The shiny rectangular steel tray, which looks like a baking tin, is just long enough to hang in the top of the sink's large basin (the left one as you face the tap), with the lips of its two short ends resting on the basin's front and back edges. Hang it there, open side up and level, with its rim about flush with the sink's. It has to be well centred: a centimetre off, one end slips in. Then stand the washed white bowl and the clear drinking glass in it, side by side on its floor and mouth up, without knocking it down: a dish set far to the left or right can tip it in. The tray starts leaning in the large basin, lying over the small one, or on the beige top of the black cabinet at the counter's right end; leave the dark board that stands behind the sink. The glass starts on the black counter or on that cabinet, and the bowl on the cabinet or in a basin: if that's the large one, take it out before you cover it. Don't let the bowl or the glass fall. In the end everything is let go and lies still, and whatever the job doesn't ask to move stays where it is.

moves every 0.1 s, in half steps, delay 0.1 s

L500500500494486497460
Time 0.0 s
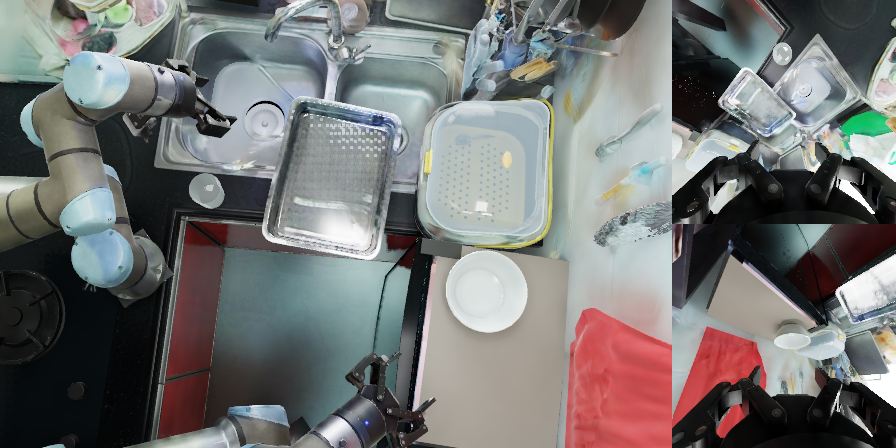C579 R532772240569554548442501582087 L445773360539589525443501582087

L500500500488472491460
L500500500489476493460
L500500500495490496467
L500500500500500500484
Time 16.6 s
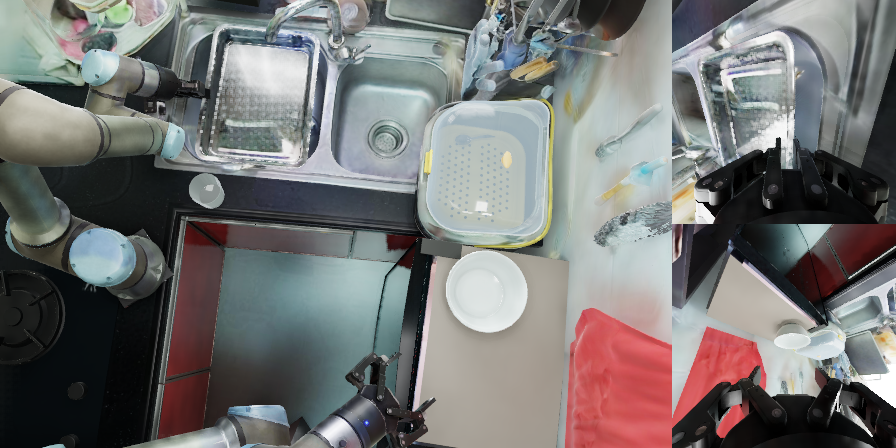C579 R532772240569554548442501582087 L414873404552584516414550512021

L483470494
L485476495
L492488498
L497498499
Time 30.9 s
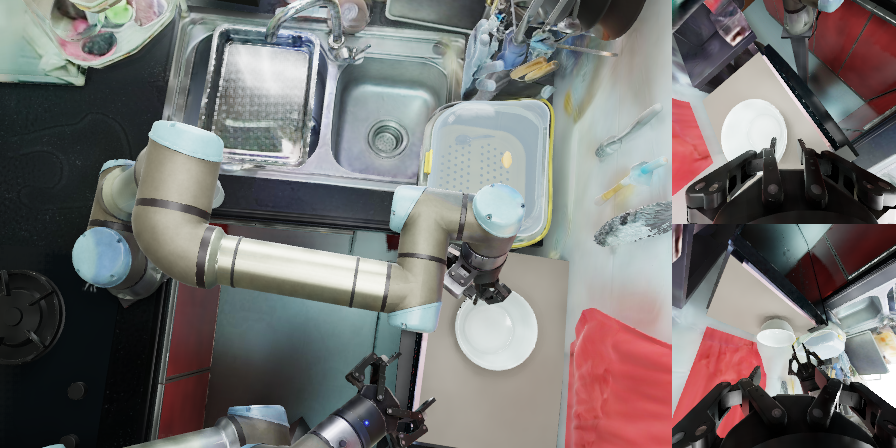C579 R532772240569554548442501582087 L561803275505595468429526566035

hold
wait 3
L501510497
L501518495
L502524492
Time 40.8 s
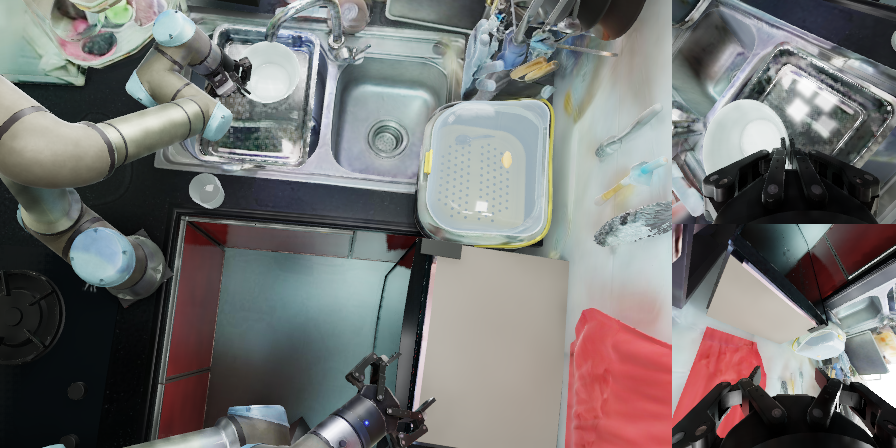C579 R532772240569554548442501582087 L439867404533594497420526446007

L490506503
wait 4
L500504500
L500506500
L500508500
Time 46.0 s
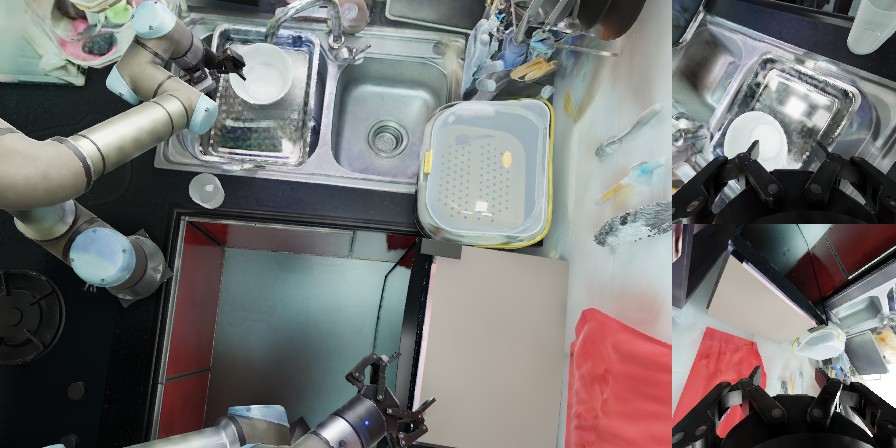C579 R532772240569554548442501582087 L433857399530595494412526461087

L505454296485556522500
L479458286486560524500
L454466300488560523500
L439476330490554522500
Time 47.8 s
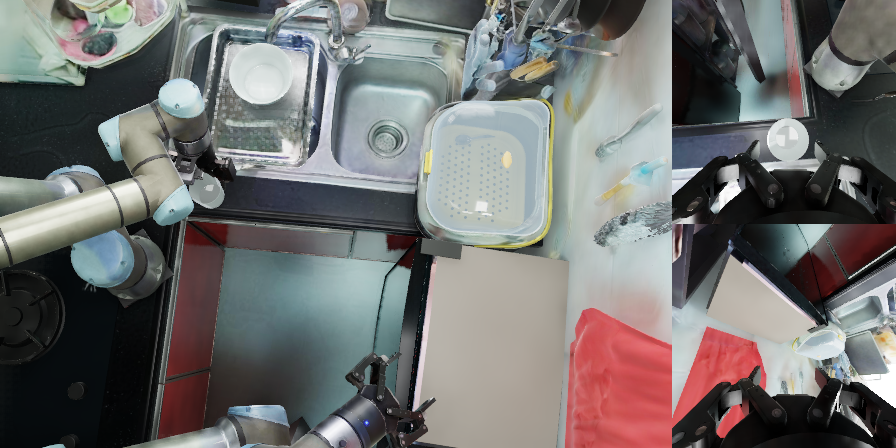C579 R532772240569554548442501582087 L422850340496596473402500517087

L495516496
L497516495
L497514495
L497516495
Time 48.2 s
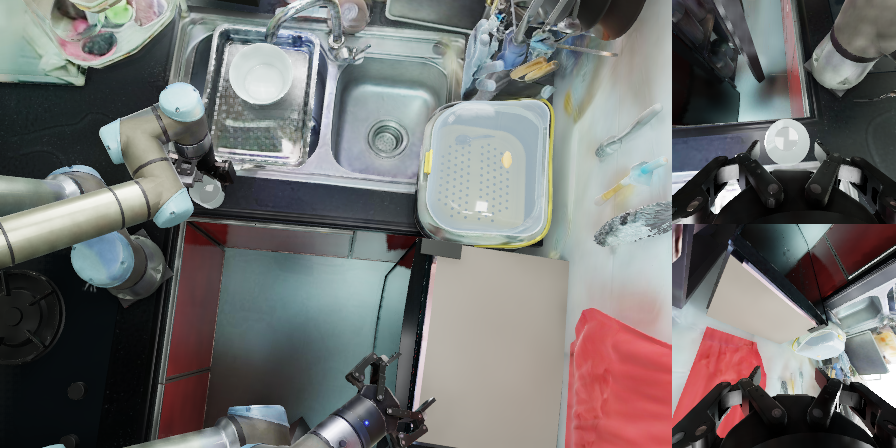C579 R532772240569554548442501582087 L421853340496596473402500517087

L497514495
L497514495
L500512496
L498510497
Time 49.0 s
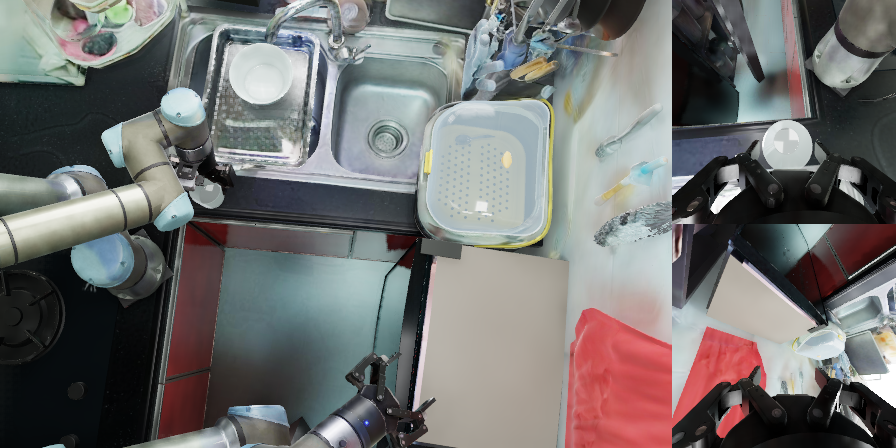C579 R532772240569554548442501582087 L421857339496596473402500517087

L498508497
L500508496
L500506496
L498506497
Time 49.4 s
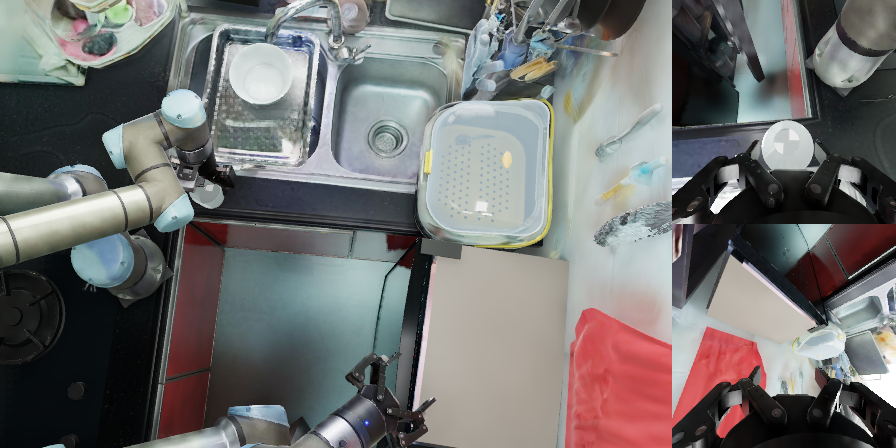C579 R532772240569554548442501582087 L421858339496596473402500517087

L498506497
L498508497
L498506497
L498508497
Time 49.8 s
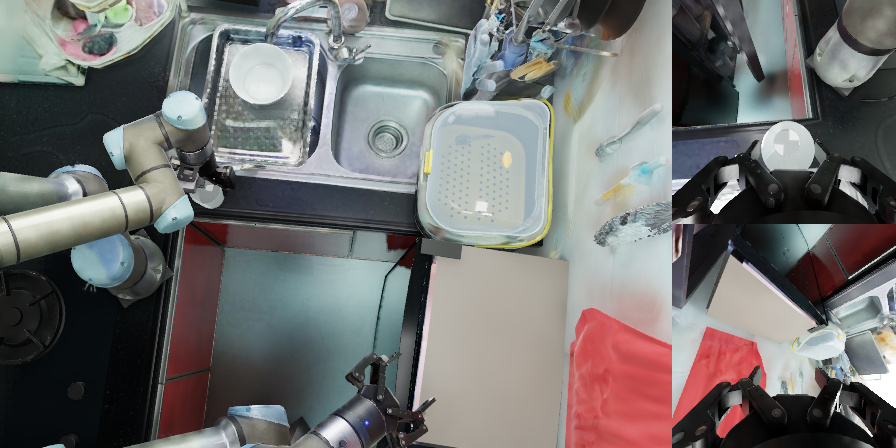C579 R532772240569554548442501582087 L421859338496596473402500517087

L498506497
L498506497
hold
hold
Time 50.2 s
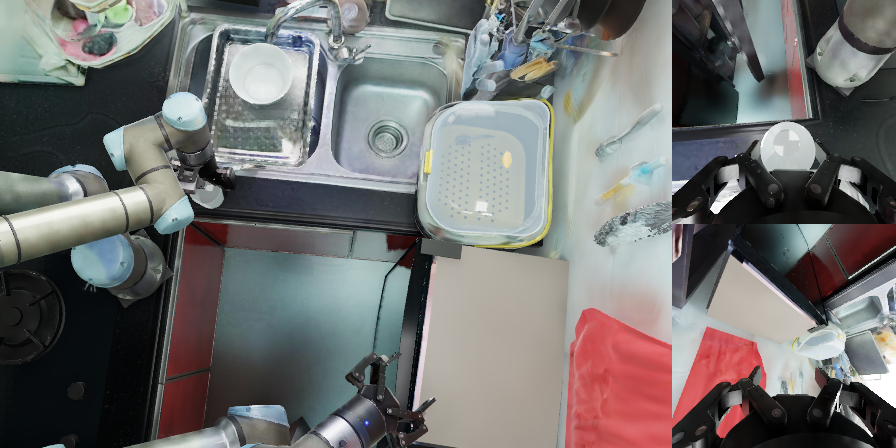C579 R532772240569554548442501582087 L421860338496596473402500517087

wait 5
L500500500501500502460
L500500500501500502460
L500500500500500500460
L499500503500500500460
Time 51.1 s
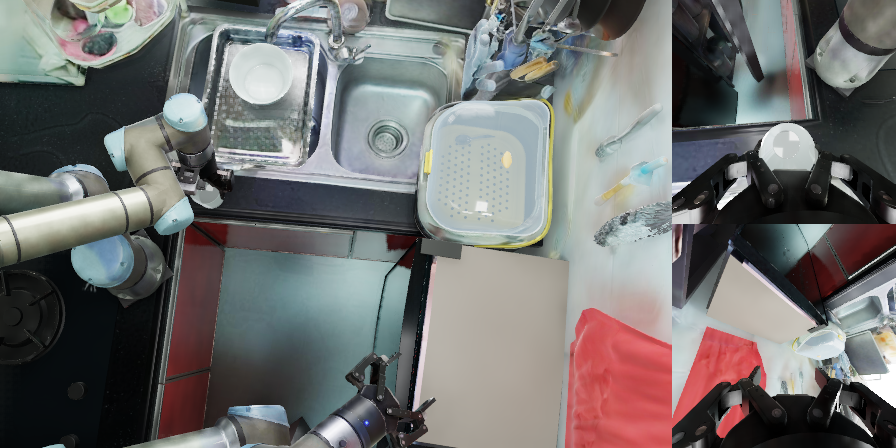C579 R532772240569554548442501582087 L421860338495596473402500517072

L501500502500500500460
L498500501500500500460
L498500501
hold
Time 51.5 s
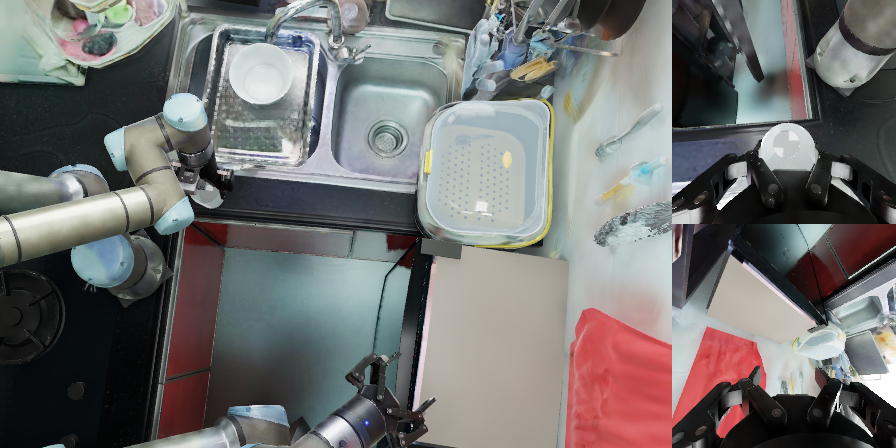C579 R532772240569554548442501582087 L421860338495596473402500518073

hold
hold
L500488500
L500476500
L500464500
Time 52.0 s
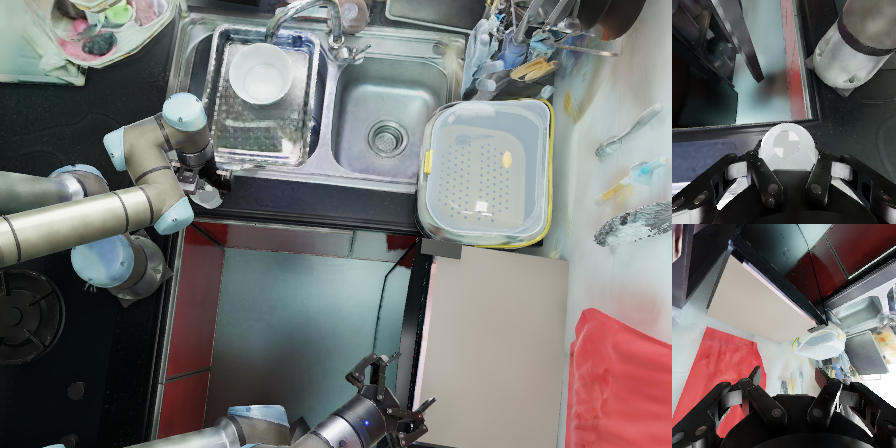C579 R532772240569554548442501582087 L420859338495596473402500518073

L503464501
L503466501
L503478501
L503490501
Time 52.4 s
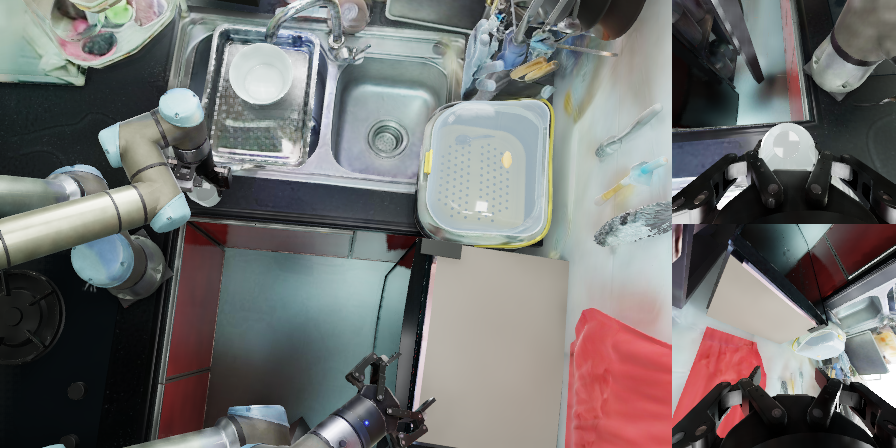C579 R532772240569554548442501582087 L420853338495596473402500517073

hold
hold
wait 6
L508498509500496500490
L532494535500492500490
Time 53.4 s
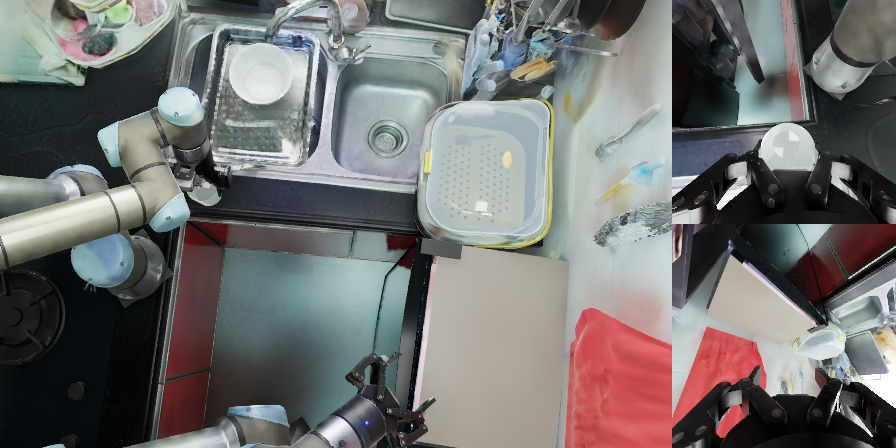C579 R532772240569554548442501582087 L421853338495596473402500517073

L562492573500484500490
L589498610500478500490
L598512638500474500490
L595530653500474500490
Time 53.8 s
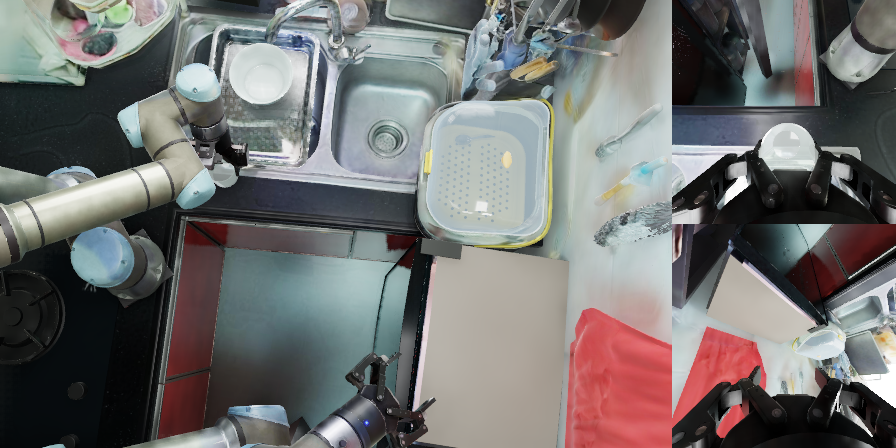C579 R532772240569554548442501582087 L433852352498596473400500507073

L578546651500476500490
L556550629500480500490
L531538586500486500490
L511518540500494500490
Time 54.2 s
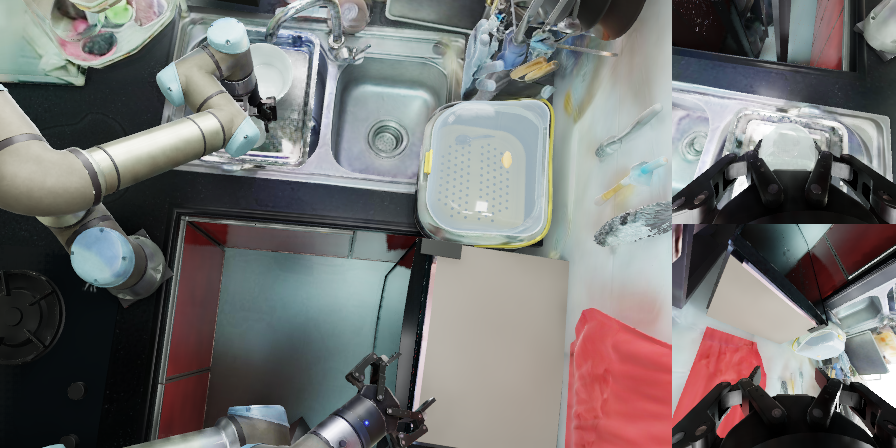C579 R532772240569554548442501582087 L446859377502596473400500493073

L502506511
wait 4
L498508501
L498516501
L497520499
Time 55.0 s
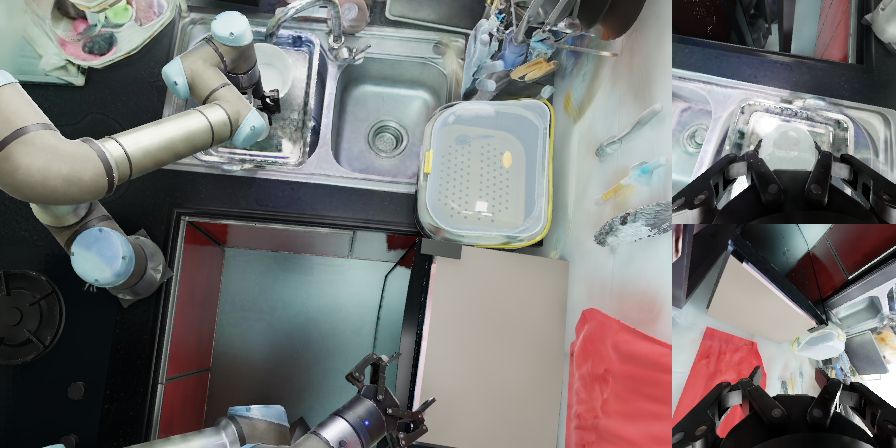C579 R532772240569554548442501582087 L448861381503596473400500492073

L496520498
L498518497
L499518498
L499516498
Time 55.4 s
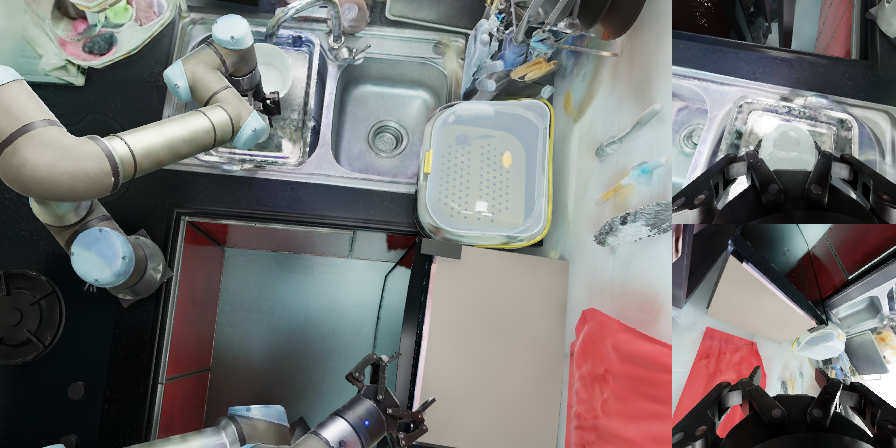C579 R532772240569554548442501582087 L447865381503596473400500492073

L497514499
L496512498498498501490
L496512498
L498510497
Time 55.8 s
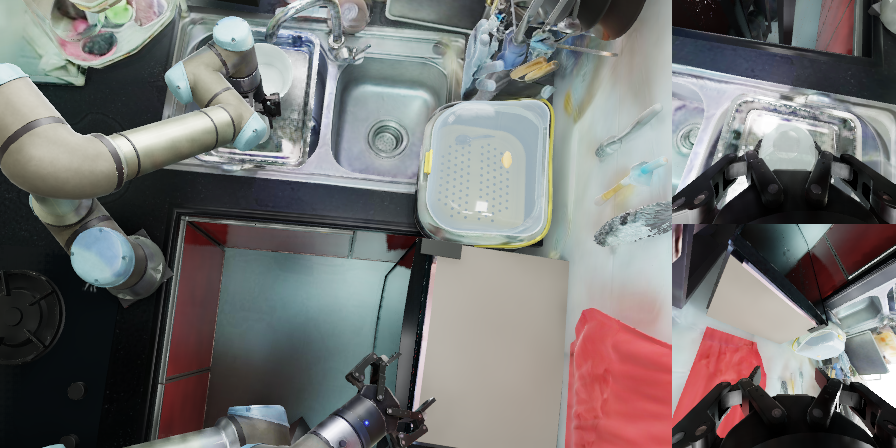C579 R532772240569554548442501582087 L447867381503596473400500491073

L499510498
L499508498
L499508498
L498508497
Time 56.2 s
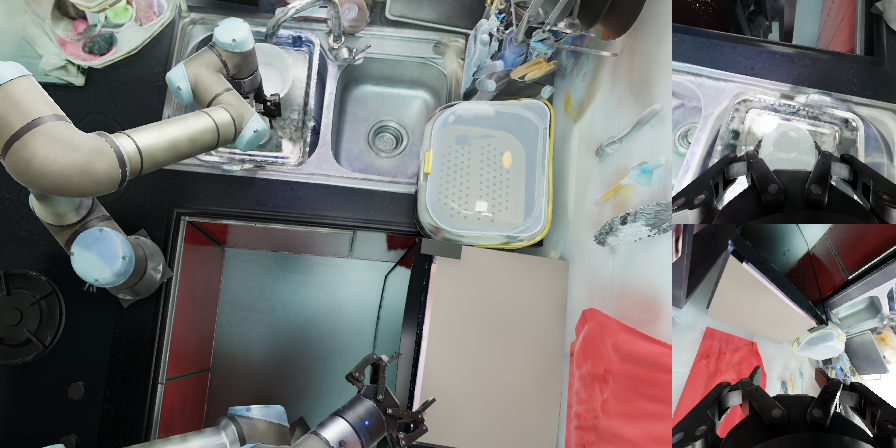C579 R532772240569554548442501582087 L447868381503596473400500491073

L498508497
L498508497
L499506498
L499506498
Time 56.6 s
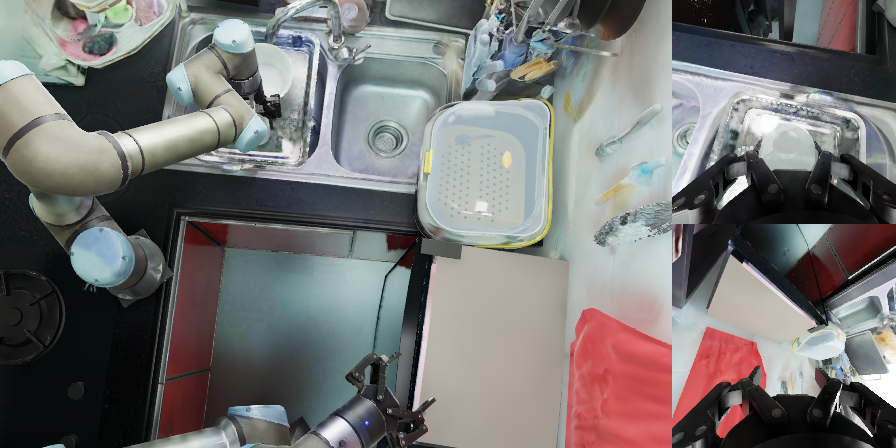C579 R532772240569554548442501582087 L447870381503596473400500491073

L499506498
L499508498
L498508497
L498508497
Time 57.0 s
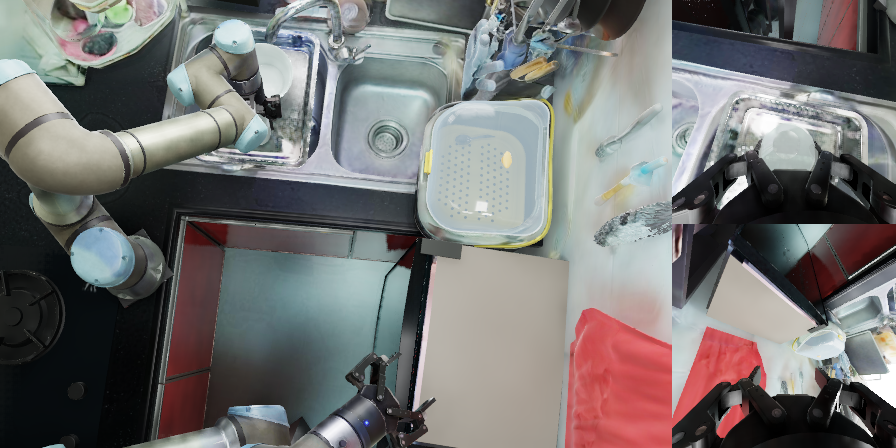C579 R532772240569554548442501582087 L447870381503596473400500491073

L498506497
L499504498
hold
hold
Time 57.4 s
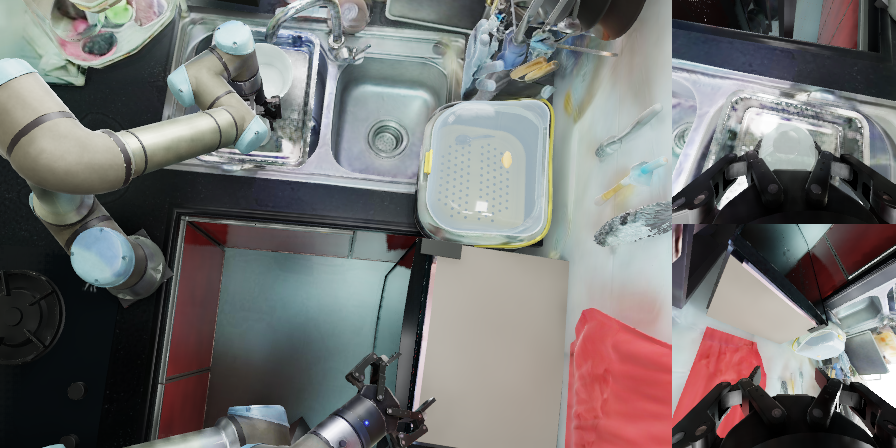C579 R532772240569554548442501582087 L447871381503596473400500491073

hold
L499500498500500500515
L499498498500500500515
L499498498500500500515
L499498498500500500510
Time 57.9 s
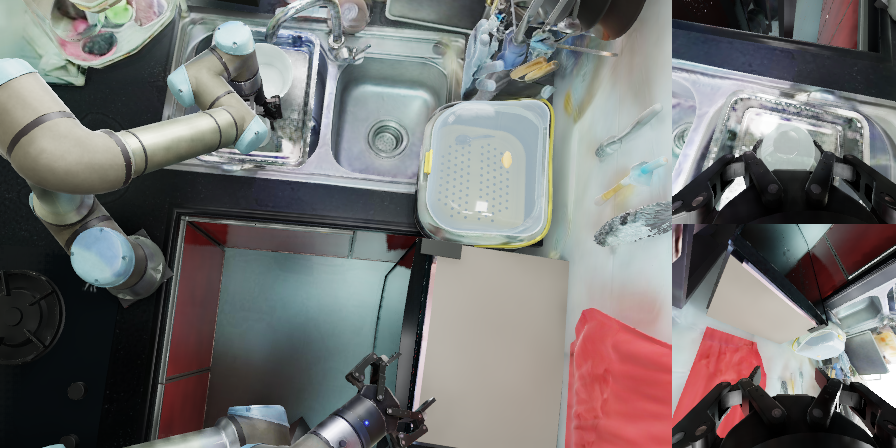C579 R532772240569554548442501582087 L447871381503596472400500491082

hold
hold
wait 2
L503468501
L507396500
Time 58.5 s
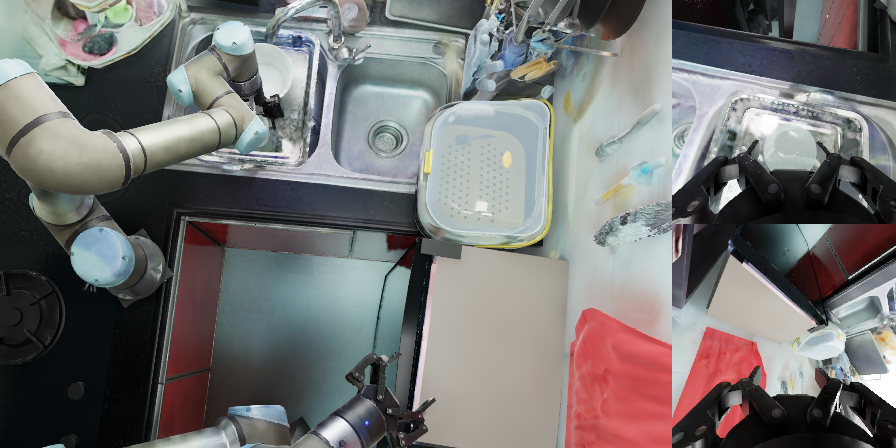C579 R532772240569554548442501582087 L447870380502596472400500491087

L505328497
L499336491
L498410492
L501476497
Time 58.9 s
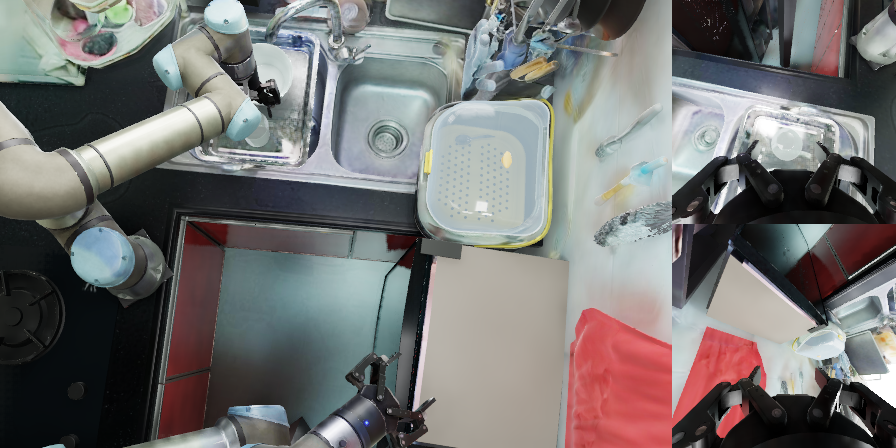C579 R532772240569554548442501582087 L447845379502596472400500491087

hold
hold
hold
hold
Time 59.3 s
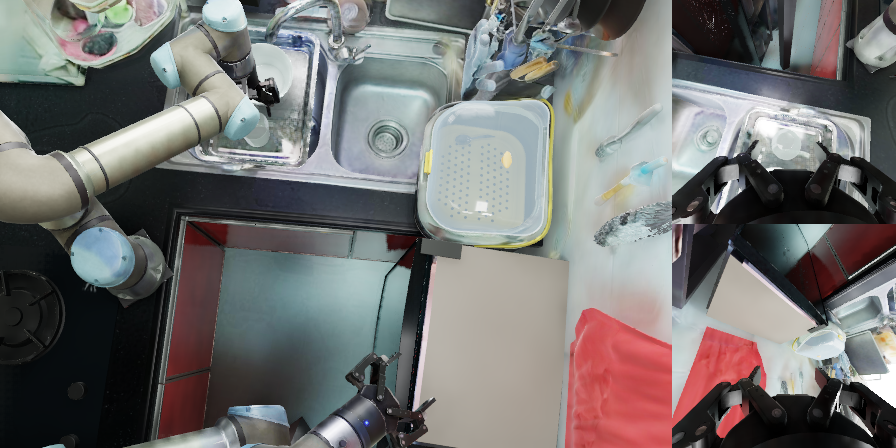C579 R532772240569554548442501582087 L447845379502596472400500491087

hold
hold
hold
hold
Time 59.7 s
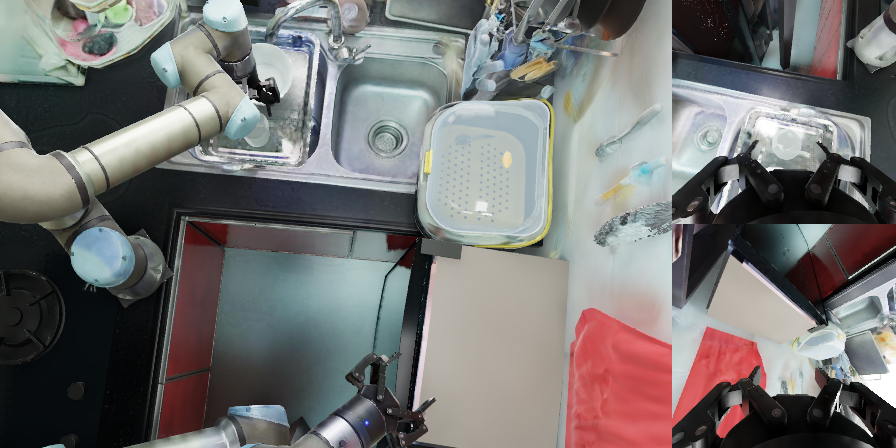C579 R532772240569554548442501582087 L447845379503596472400500491087

hold
hold
hold
hold
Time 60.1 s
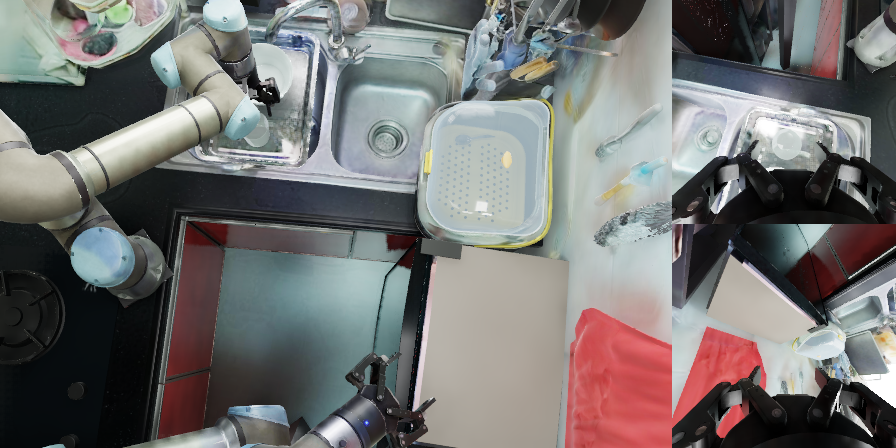C579 R532772240569554548442501582087 L447845379503596472400500491087

done
